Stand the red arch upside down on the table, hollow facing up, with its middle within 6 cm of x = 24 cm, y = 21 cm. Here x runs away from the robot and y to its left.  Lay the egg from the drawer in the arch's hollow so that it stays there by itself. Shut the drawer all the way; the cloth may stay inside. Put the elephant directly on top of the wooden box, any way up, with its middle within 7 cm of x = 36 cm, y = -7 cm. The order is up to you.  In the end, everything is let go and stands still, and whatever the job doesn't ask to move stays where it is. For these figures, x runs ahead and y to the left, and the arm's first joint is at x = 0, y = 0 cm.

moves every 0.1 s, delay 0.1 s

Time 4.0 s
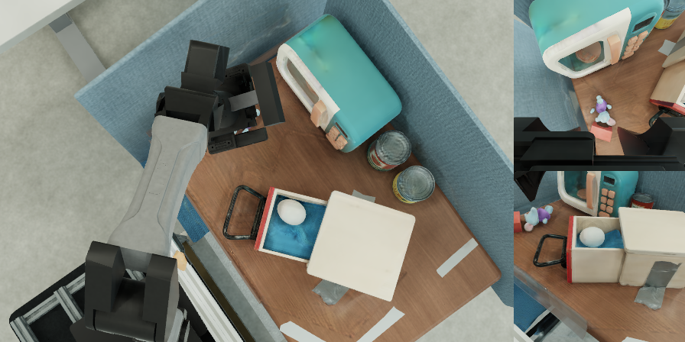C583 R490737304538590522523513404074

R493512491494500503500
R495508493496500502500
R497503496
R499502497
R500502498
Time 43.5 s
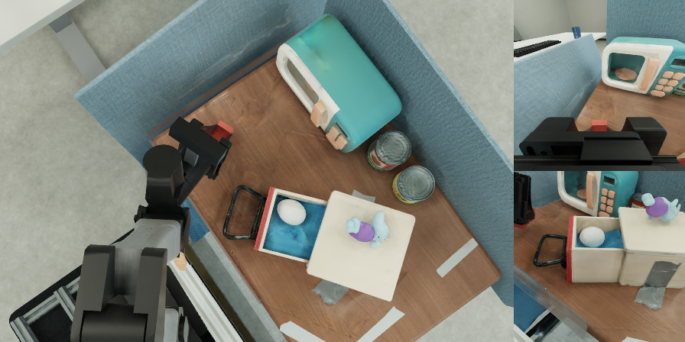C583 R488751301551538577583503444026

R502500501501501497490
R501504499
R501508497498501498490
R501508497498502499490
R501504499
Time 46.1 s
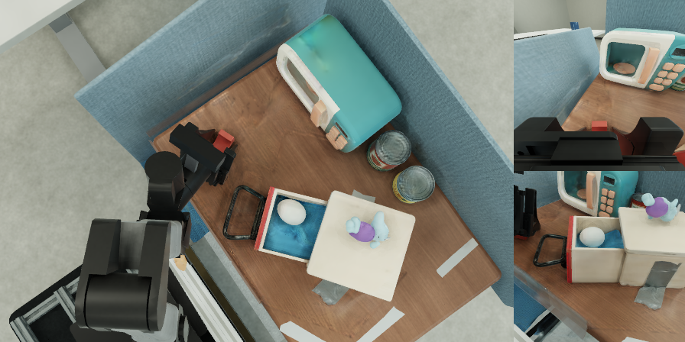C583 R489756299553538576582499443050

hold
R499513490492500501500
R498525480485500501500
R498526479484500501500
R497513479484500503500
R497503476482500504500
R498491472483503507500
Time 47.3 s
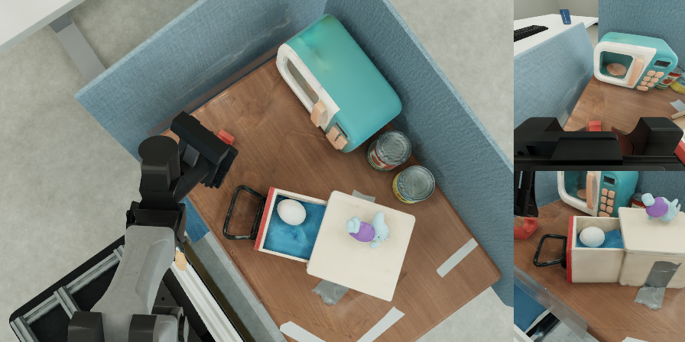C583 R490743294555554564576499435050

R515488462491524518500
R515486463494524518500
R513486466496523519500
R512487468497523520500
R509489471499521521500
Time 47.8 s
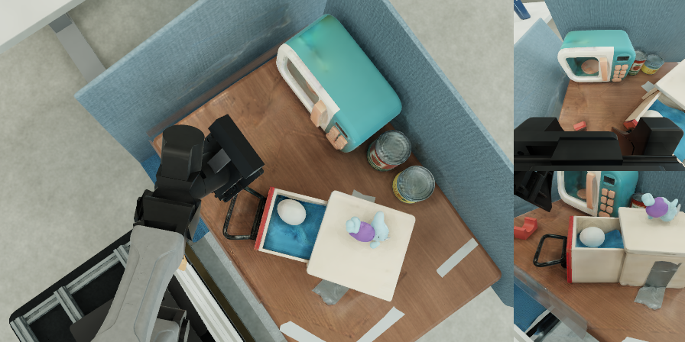C583 R497736285560566545556506417050

R507490473501521521500
R506492474503520521500
R506492475504520521500
R510492476506520521500
R512492476508520520500
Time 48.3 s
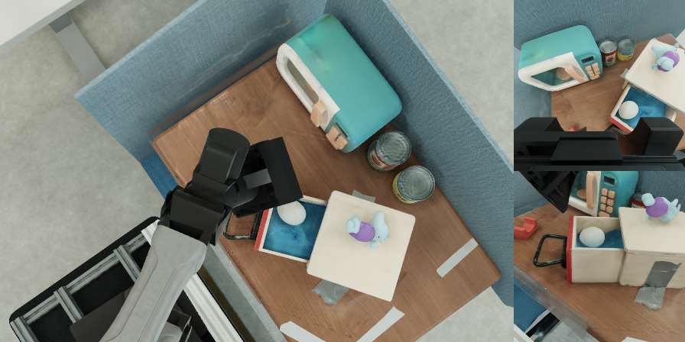C583 R506732275555579528526515405050

R514495476509519519500
R511497477508517516500
R508497482508514514500
R505497487508511511500
R503497490507509509500
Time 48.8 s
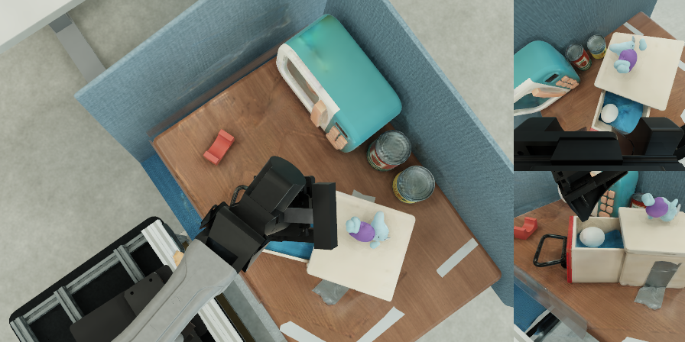C583 R514732266549585521503522403050

R502498492506507507500
R501498494506506506500
R501498494505506506500
R500499494505506505500
R500499494504506505500
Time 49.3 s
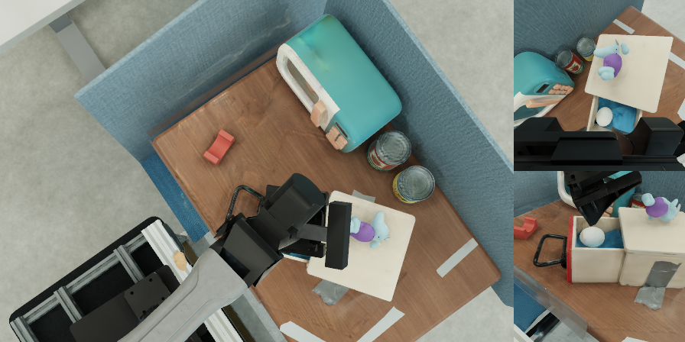C583 R517732262546586520493526404050

R500499494504506505500
R499499496504505505500
R498499497504504505500
R496499499503503504500
R496499500503503504500
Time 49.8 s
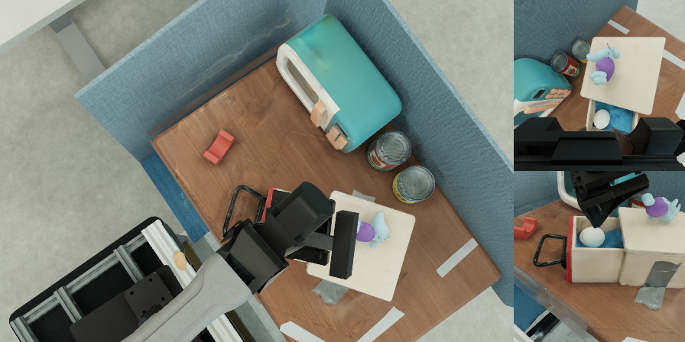C583 R519732261546587520490527404050

R496499500503503504500
R496499500503503504500
R496499500502502503500
R498499500
R499498501
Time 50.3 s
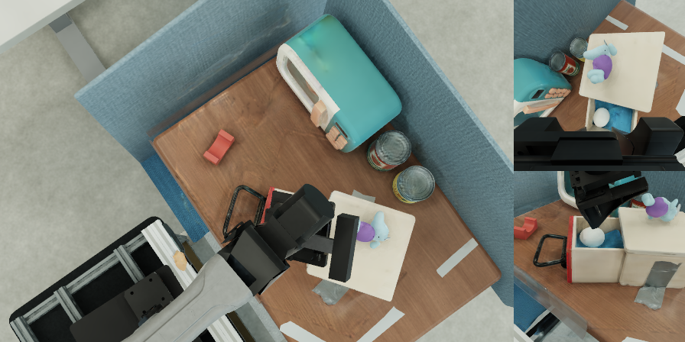C583 R518732261543588520487528405050

R500498501
hold
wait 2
R504507503502500498500
R508514506503500496500
R507525506502500497500
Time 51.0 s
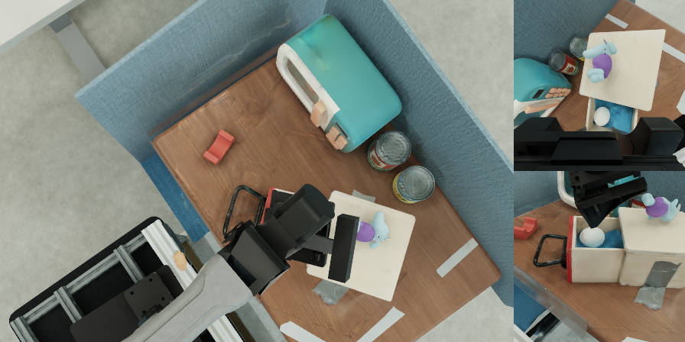C583 R518732261543588521487529405050

R504536503
R502538503
R502534505
R503528506500500499500
R503526505
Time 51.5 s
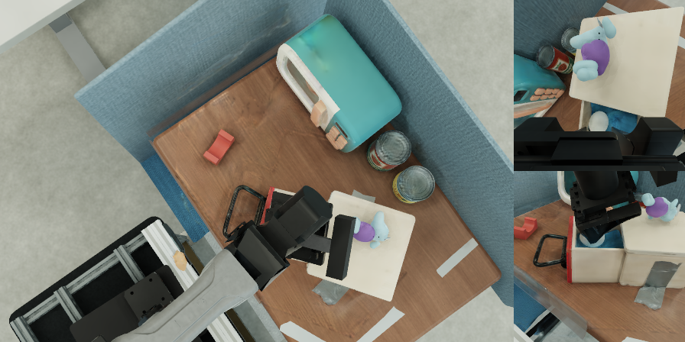C583 R518742262543588521486529405050

R501521502
R498517501
R499512501500499499495
R499511501500499500495
R498511500499499500490
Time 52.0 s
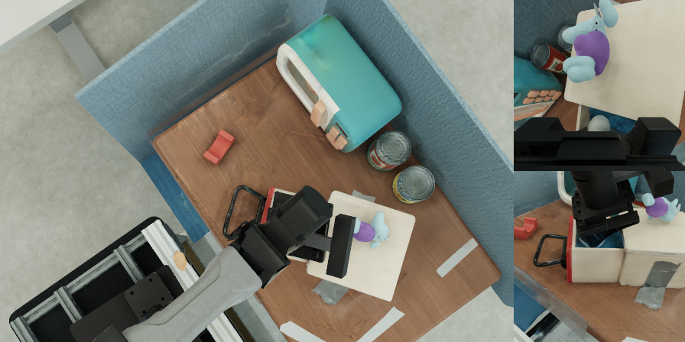C583 R519745262543588521486530406045

R498511500499499500490
R498511499499499500490
R497510499499499500490
R496509499499499500495
R496508498498499501495
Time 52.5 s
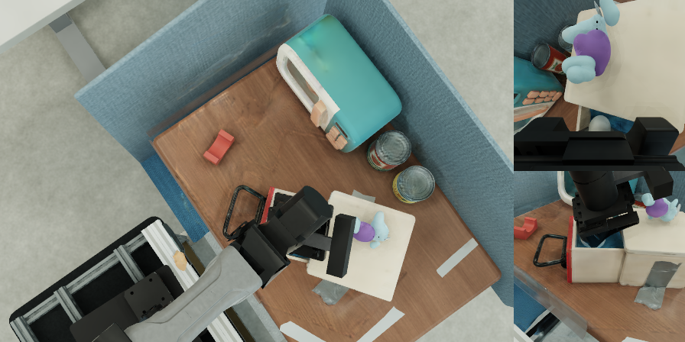C583 R519746263544587522486531406040

R493504495497499502495
R490500491496499504505
R489490490496499504500
R488481488496499504500
R489467488496499504500
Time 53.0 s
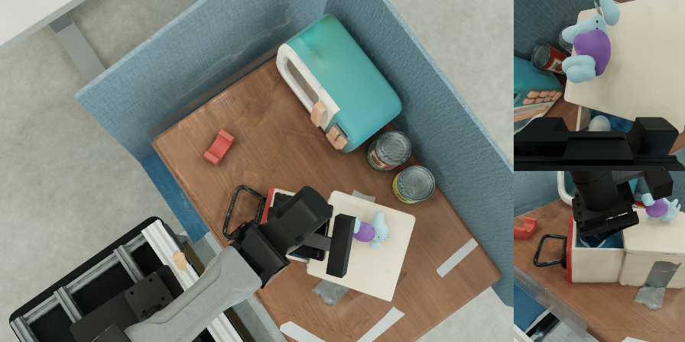C583 R519746262544587522486530406041

R492455489497499502500
R497445494500499500500
R500441496501499498500
R498458495
R495475492
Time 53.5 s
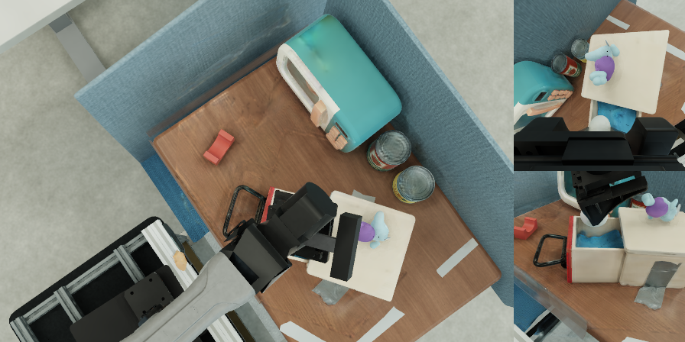C583 R520728263545586523486532406041

R492490490497499502500
R492493490497499502500
R495491493
R497490494
R499489496
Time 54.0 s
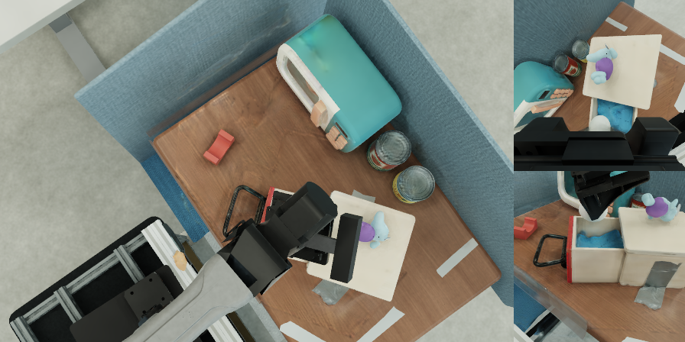C583 R518728261542588520485529405041

R501490498
R501494500
R501498500
hold
hold
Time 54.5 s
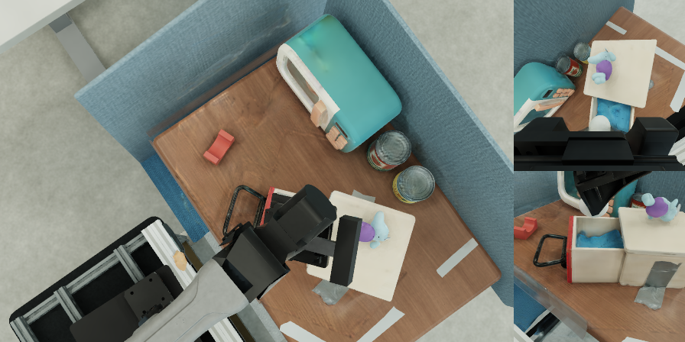C583 R517726260543588521487529405041

hold
hold
R497502499498506502500
R494504497495512503500
R483504507493512505500
R475506518490512505500
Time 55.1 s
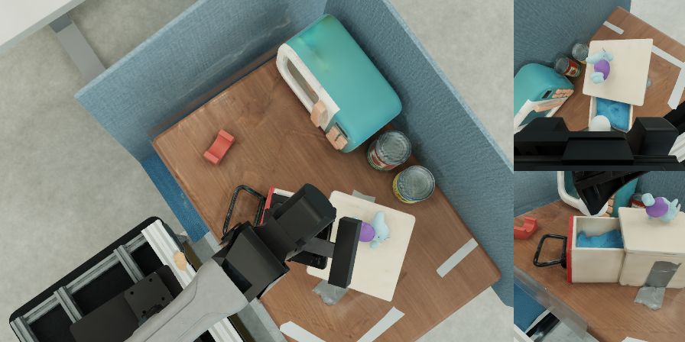C583 R516725260543588518483528405041

R470509526489510506500
R471511526488511506500
R481511514490512505500
R483513513490512504500
R480515516490511504500
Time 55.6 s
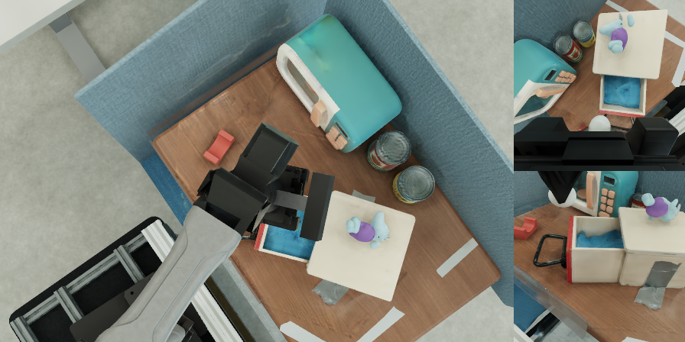C583 R505726272536593508478517404041

R484514515491509503500
R481518519491507503500
R480520520491508503500
R484519518491507503500
R482521520493506502500
